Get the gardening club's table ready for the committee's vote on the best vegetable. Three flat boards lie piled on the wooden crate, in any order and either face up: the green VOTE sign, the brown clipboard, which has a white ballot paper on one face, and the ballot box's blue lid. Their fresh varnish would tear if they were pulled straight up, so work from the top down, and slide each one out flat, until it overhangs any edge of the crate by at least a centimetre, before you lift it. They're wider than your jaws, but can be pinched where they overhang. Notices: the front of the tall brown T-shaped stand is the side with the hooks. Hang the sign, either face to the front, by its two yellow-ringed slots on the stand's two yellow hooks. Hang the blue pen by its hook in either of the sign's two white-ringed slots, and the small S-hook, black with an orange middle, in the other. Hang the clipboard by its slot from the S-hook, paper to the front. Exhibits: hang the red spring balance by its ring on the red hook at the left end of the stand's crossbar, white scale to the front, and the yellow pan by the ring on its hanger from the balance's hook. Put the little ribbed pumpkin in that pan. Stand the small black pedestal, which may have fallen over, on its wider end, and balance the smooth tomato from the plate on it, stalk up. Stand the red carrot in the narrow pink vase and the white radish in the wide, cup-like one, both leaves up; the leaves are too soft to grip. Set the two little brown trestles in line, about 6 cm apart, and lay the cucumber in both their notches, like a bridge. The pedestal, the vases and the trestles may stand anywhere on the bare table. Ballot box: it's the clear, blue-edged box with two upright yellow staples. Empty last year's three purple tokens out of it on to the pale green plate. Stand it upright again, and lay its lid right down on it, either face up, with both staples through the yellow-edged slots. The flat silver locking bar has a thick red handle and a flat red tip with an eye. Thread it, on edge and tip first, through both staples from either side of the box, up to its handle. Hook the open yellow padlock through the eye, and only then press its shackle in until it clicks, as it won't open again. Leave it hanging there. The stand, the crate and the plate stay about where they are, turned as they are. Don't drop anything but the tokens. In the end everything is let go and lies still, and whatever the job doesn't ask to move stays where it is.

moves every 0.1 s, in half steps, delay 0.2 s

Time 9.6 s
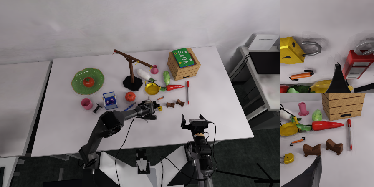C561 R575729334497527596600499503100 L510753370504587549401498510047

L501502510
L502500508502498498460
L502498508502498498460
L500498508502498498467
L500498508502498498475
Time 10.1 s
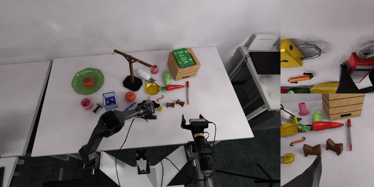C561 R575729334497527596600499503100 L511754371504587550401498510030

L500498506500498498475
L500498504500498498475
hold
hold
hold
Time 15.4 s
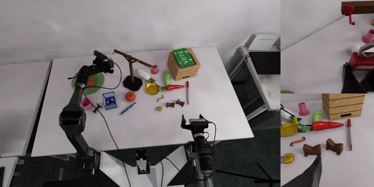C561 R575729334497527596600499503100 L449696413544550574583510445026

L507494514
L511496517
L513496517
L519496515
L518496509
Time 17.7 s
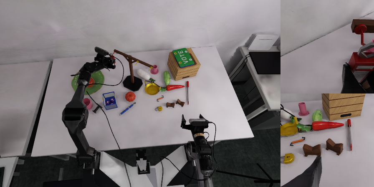C561 R575729334497527596600499503100 L451695420543547577585507448026

L506506506
L506504506
L504504504
L502504502
L502506502
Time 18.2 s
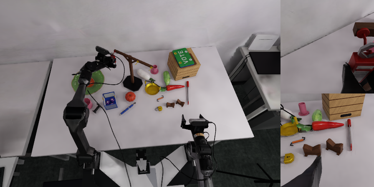C561 R575729334497527596600499503100 L452695421543547577585507448026

L502508504
L504508506
L504510506
L504510504
L506510504
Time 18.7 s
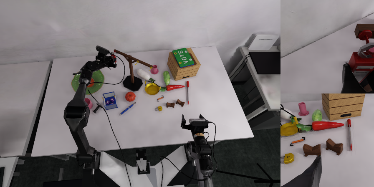C561 R575729334497527596600499503100 L453695422543547577585507448026

L504512502
L500514502
L498512500
L500512500
L500514498
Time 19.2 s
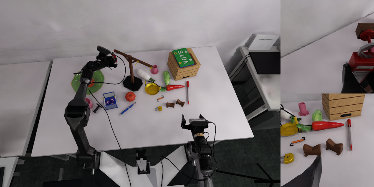C561 R575729334497527596600499503100 L453696423543547577585507448026

L500514498
L500514498
L500514496
L500512498
L500508498
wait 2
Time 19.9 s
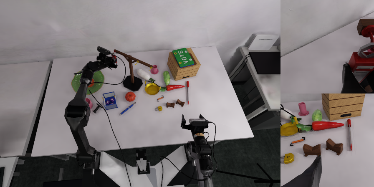C561 R575729334497527596600499503100 L453698423543548577585507448026

hold
hold
L500498500500502500514
L500498500500502500514
L500498500500502500512
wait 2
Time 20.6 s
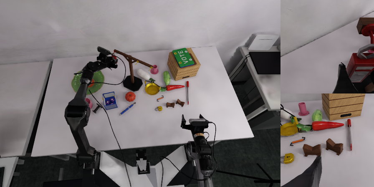C561 R575729334497527596600499503100 L454698423543548577585507448037

hold
hold
L489490487
L479480475
L474476467
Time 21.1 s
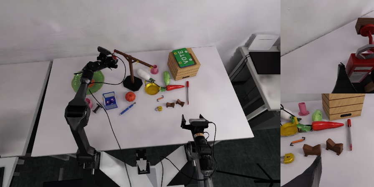C561 R575729334497527596600499503100 L454698423544548576585507447038

L476474465
L480480469
L485486475
L487490477
L487490479
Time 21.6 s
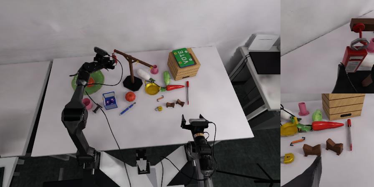C561 R575729334497527596600499503100 L450694418544548576584507447038

L489490479
L489490481
L491492483
L493496488
L495498490
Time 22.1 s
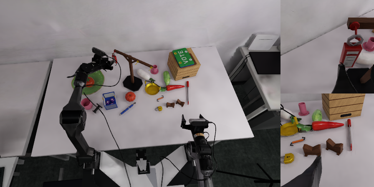C561 R575729334497527596600499503100 L449692415544548576584507447038

L494500492
L494500494
L496500494
L496500494
L496498494
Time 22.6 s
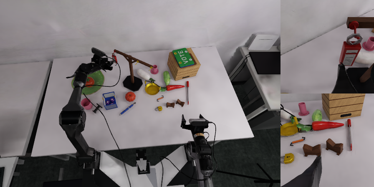C561 R575729334497527596600499503100 L448692415544548576584507447038

L498498498
hold
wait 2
L527500487500496498495
L553498475502494496495
L560496473502494494500
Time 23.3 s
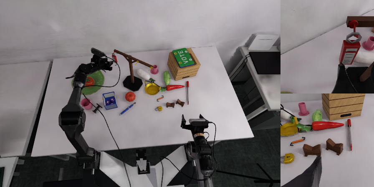C561 R575729334497527596600499503100 L448692414544548576585507447038

L568500468504494494500
L566506464506492494500
L570510458506490494500
L550506473506492496500
L546510472506492494500
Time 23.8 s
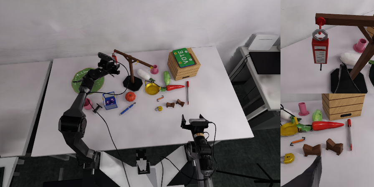C561 R575729334497527596600499503100 L460693406543546578587504450034

L548518467508490494500
L558526457508490492500
L546516470506492494500
L543520474506492494500
L548526473508492494500
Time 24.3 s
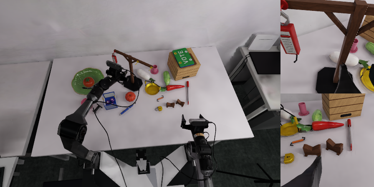C561 R575729334497527596600499503100 L472698398541542581589503454034

L556536465510492495500
L543526474508494496500
L545526480510496495500
L553534485514496497500
L567546482514496497500
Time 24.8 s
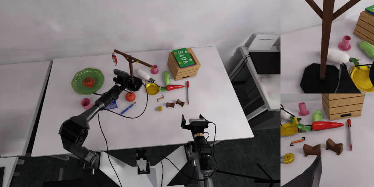C561 R575729334497527596600499503100 L481704391538538584591501458034

L551540487510498499500
L551540491510498499500
L558542493512500497500
L571550492514500497500
L554538493510502499500
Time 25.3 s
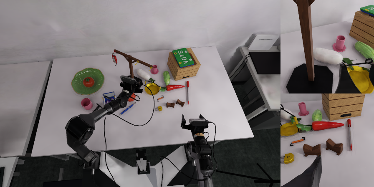C561 R575729334497527596600499503100 L491712388537532587592502460034

L554536493510502497500
L560540493512502497500
L575546492514504497500
L560530495512504497500
L560526495514506495500
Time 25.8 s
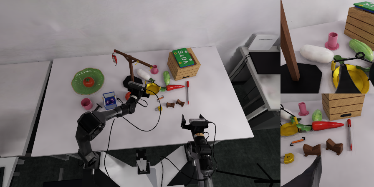C561 R575729334497527596600499503100 L501722386537527589592504461034

L564528496514506493500
L571536492516506495500
L559528491512506495500
L551524491512506495500
L544518492510504495500
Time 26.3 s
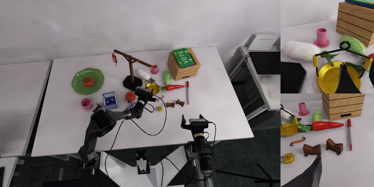C561 R575729334497527596600499503100 L512732385539522589591505459034

L544518492510504495500
L540514492510506497500
L534512492508504496500
L528508494508504496500
L528504494506504494500
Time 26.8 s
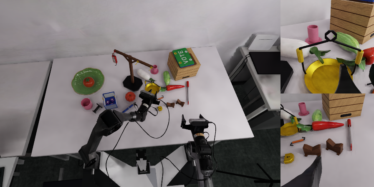C561 R575729334497527596600499503100 L518738384541518589590506457034

L526504493506504494500
L528504494506504494500
L528504494508504496500
L524500493506504496500
L518496495506504496500
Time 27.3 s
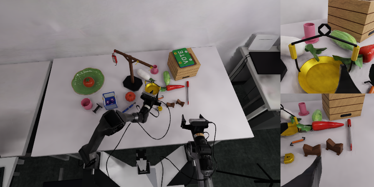C561 R575729334497527596600499503100 L521741383542517589590506457034

L516492497506504496500
L514492497506504496500
L514494497504504498500
L514494497504502498500
L512494497
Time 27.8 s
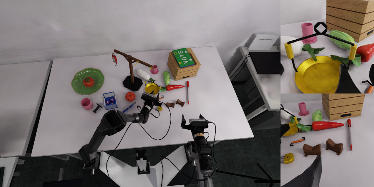C561 R575729334497527596600499503100 L522742383542516589590506456034

L508496496
L504498498
hold
hold
hold
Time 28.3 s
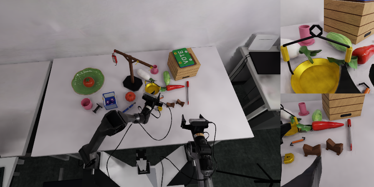C561 R575729334497527596600499503100 L523741382543514589589506456034

hold
L507506522
L514508539
L514512545
L510514543
L506514536
L508512531
L507510524
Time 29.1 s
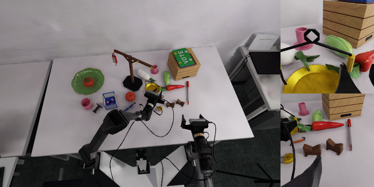C561 R575729334497527596600499503100 L527742388544513589590505456034

L503508520
L501508518
L501508520
L503508522
L501508520
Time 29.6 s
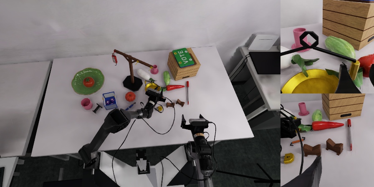C561 R575729334497527596600499503100 L529743392544513589589505456034

L497506514
L496506508
L496506506500500504466
L496504506500500502466
L496504506500500502480
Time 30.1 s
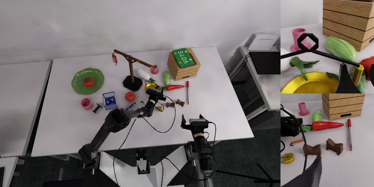C561 R575729334497527596600499503100 L530743394544513589589505455027

L496506504498500502491
L496504504498500502491
L496504502498500502491
L496504502
L496504502
